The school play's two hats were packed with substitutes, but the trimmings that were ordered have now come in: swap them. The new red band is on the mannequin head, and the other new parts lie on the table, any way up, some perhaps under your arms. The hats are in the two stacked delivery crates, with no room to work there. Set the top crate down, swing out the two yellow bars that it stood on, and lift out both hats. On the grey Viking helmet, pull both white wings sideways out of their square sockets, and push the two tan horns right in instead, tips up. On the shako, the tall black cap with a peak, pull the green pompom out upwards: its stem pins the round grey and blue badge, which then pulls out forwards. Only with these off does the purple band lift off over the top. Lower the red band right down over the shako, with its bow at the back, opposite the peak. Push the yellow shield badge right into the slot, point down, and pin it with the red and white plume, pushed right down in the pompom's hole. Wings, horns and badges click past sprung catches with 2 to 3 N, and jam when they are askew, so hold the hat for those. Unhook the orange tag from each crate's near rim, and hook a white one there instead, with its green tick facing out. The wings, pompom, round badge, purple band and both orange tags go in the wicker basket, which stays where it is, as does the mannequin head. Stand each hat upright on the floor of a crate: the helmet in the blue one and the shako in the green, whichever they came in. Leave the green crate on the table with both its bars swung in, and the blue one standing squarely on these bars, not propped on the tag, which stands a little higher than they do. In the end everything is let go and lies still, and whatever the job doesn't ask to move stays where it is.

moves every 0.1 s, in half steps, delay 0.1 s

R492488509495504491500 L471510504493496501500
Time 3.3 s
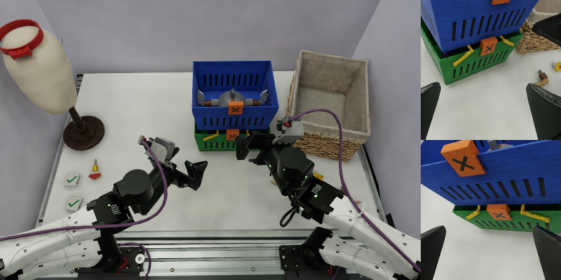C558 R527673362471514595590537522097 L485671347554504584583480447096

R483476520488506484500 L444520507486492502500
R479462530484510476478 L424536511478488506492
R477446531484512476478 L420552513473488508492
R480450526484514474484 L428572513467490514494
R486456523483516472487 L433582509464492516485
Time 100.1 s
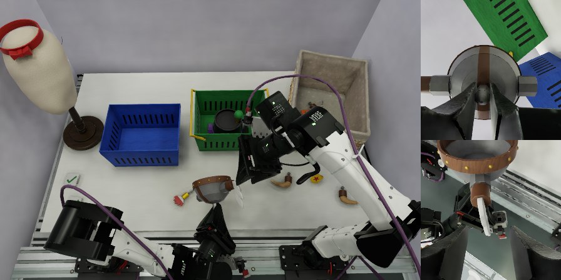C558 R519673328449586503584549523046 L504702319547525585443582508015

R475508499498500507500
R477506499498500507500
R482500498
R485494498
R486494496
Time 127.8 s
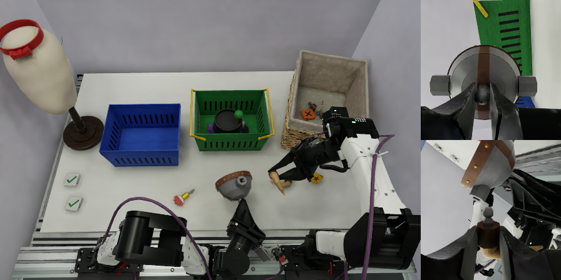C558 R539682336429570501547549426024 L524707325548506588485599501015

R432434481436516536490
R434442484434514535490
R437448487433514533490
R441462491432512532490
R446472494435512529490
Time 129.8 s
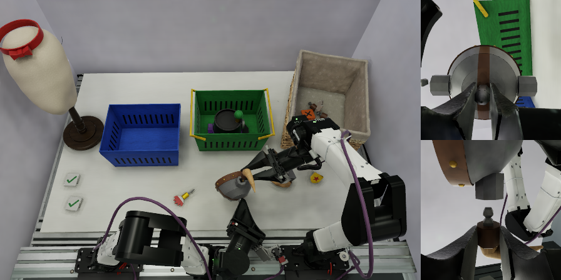C558 R521681334414544475531506405024 L523707325548506588485599501015

R496482493488502508490
R499488493491502505490
R499494496493500501490
hold
hold
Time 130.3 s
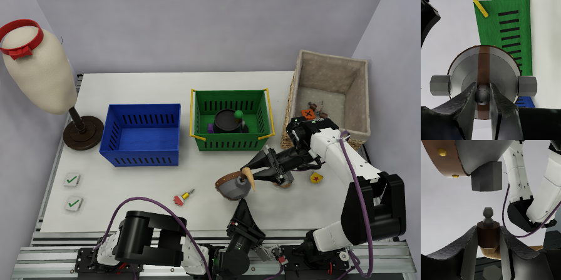C558 R520679333412539473530503405024 L523707325548506588485599501015

hold
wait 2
R501508504503502500490
R501514504504504502490
R501518504505504503490
R503520506507504505490
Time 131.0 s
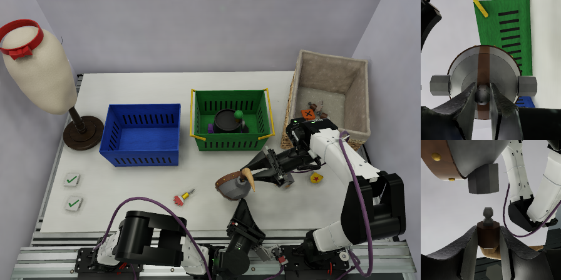C558 R520680333412539473530500405024 L523707325548506588485599501015

R502514509511504506490
R502510511511504506490
R502506511511504506490
R502502511511504503490
R504500510510504505490
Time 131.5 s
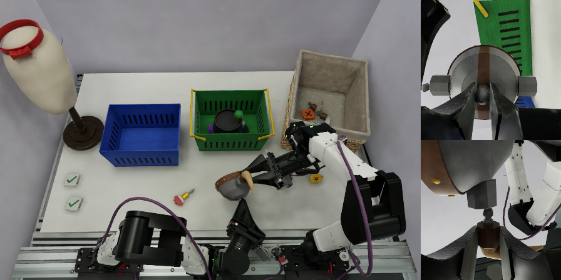C558 R520683333411538473529501404024 L523707325548506588485599501015

R502498509508504503490
R504498507508504503490
R503498506508502503490
R503500506507502502490
R501500504507502502490
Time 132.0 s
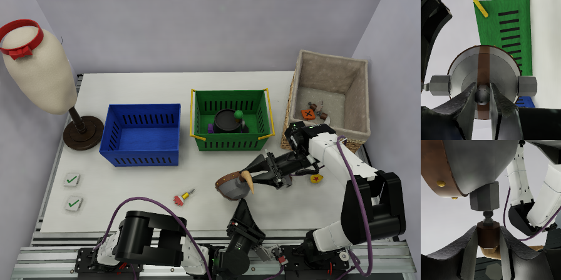C558 R520683333411537474529502404024 L523707325548506588485599501015

R500502503
R500504500
R500504500
R500504500
R500504500
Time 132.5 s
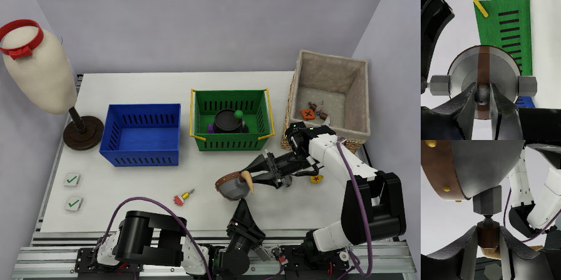C558 R520684334411537475528504404024 L523707325548506588485599501015

R499504501
R500502500
R500500500
R500500500
hold
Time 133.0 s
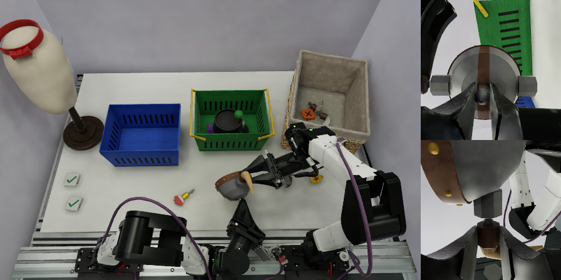C558 R520685334411538476528505404024 L523707325548506588485599501015

R499504499503500503490
R500506500503498506490
R499520501
R499528501501498501490
R499536501500496497490
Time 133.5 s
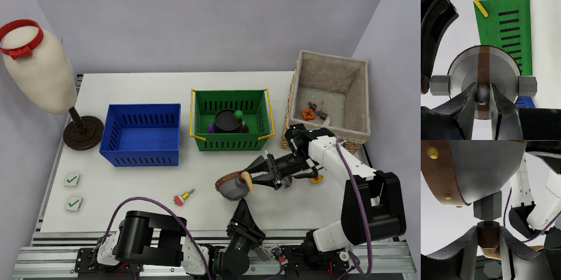C558 R520686334409535476527505404024 L523707325548506588485599501015

R498540504500496494490
R501540504500494492490
R500542503502494490490
R500540503503494489490
R501542501503494489490 L501496499
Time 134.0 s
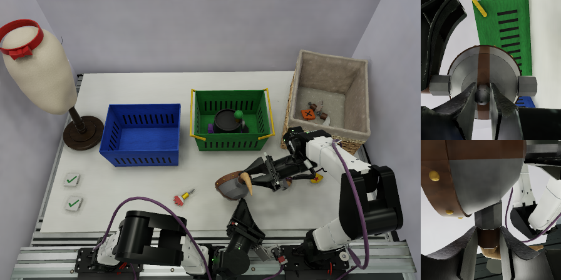C558 R519688334409533476527503404024 L523707325548506588484599501015

R501544501505494488490 L502496496
R501544499504494486490 L502496496
R501544499504494486490 L502494496
R501542499505494485490 L501494499
R501542499505494485490 L501494499
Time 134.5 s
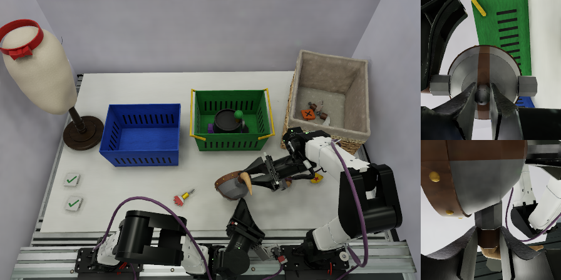C558 R519689335408532476527503404024 L523707325547507588485599501015

R501542499504494483490 L501494499
R503542497504494483490 L501494499
R503542497504494483490 L501494501
R506540497504494483490 L503494500
R504538496504494483490 L503494500
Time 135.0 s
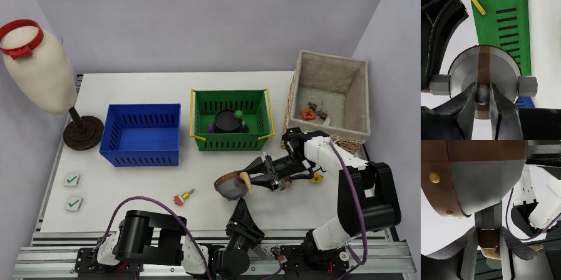C558 R519689335408530475527503404024 L523707326547507588485599501015

R506536495505496482490 L504492499
R506538495504496480490 L504492499
R506536495504496480490 L504492499
R507536493504496480490 L504494499
R507538493504496480490 L504494499
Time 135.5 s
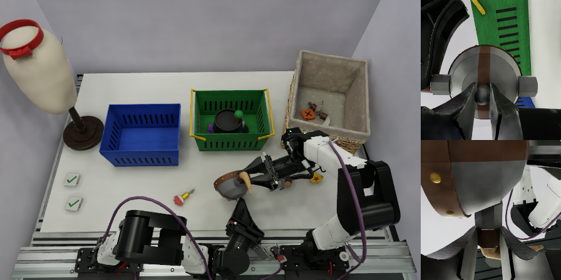C558 R519689335408529475527504404024 L522707326547507588484599501015

R507536493504496480490 L504494499
R507536493503496479490 L504494499
R507536493503496479490 L504494499
R506524492504496483490 L504494499
R506510492506498486490 L504494499
R506502492508500488490 L504494499
R506494492509500489490 L506496497
R505498493506500489520 L506500497
R505504493503500489520 L504504499
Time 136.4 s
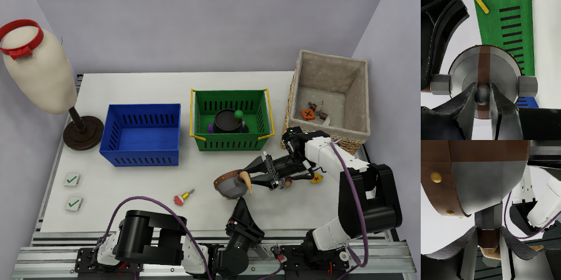C558 R519687335407529476527507404024 L522706326546505588484599502015

R506506495502500487519 L504506499
R503500495500500492500 L500512500
R503496495500500494500 L497516500
R503496495 L497516500
R503494495 L497514500
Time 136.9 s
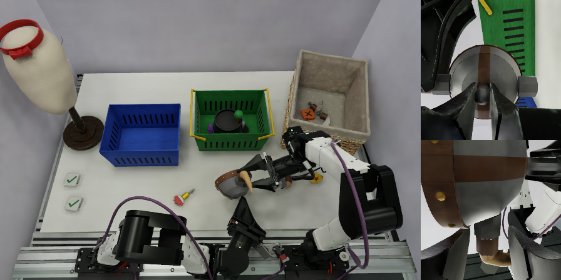C558 R519689335409534476528508404042 L523705326547504588487599502015

R516486499 L497512500
R530478503 L496510501
R542472508500500500500 L494508500
R547472514504498502500 L494506500
R542484505510490496500 L494506500
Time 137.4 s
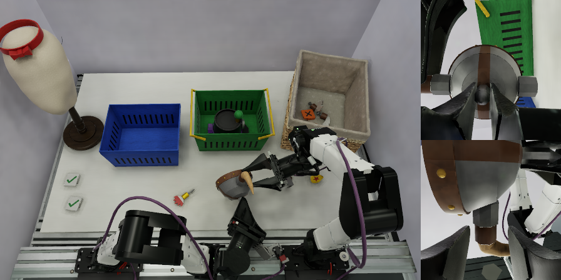C558 R523688335410538478527507404042 L524706325548506588486599501015

R537492496517484492500 L494504500
R529500490523478487500 L494504500
R527504492528478486500 L494504500
R529510493531478483500 L496504501
R531514496532478482500 L496504501
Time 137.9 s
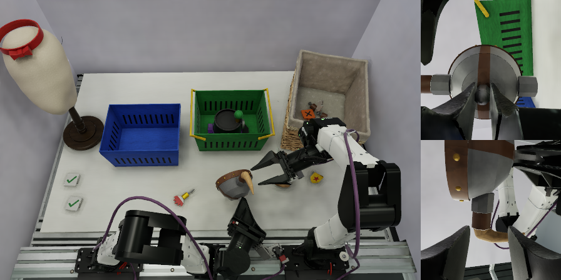C558 R530688335416548476536516408042 L524706325548506588486599501015

R533516498537476478500 L496504501
R535514501541474477500 L496502501
R537514502544472474500 L496502501
R538516503547472474500
R539520505548472473500
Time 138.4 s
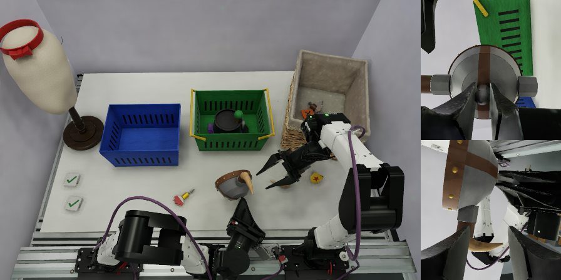C558 R535693335428565476551525418042 L523707325548506588485599501015

R542522511550474472500
R541524519551474470500
R541526525551474470500
R541526528551472470500
R539528529551472470500
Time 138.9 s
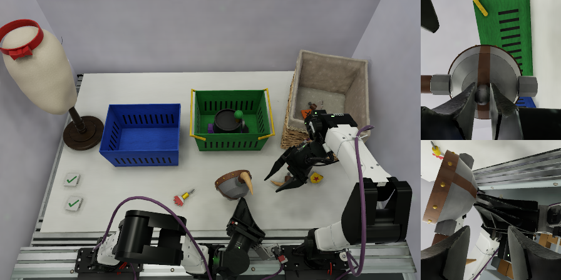C558 R543697335445582485566532432042 L523707325547506588485599501015

R541528531551470467500
R541532531550472466500
R542534532547474466500
R543536534546474464500
R543536539547476463500
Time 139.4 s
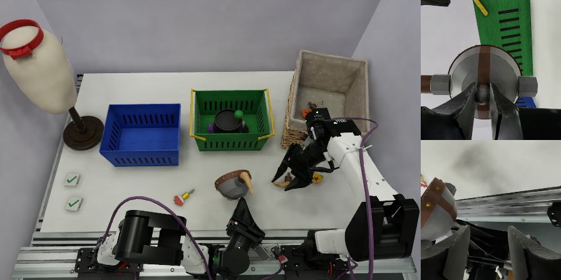C558 R550702337464593501580532450042 L523707325547506588485599501015

R543534545547476463500
R543534548548478460500
R544532555548478460500
R542536556546480459500
R543536560548482457500
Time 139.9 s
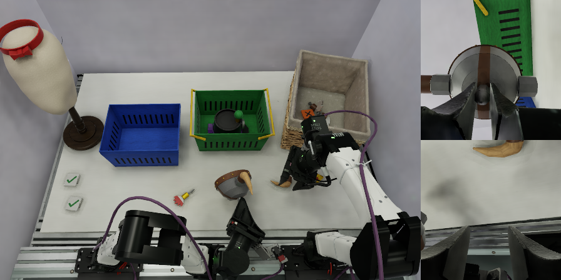C558 R558709340484597518591521465042 L523706325547506588485599501015

R539538562543484458500
R533534561542486463500
R528528561537488467500
R521522556531492475500
R515514553528494480500
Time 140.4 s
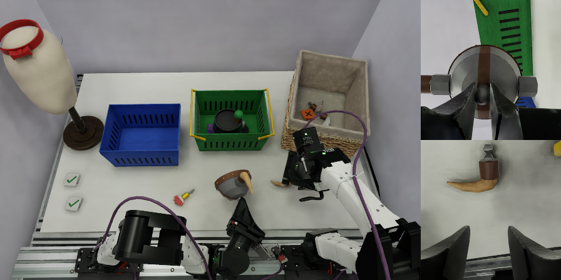C558 R564718344503594533596506474042 L523706325547506588485599501015

R510510550523494487500
R506510543520494490500
R503510540519494491500
R502512536516492491500
R501512534516492491500
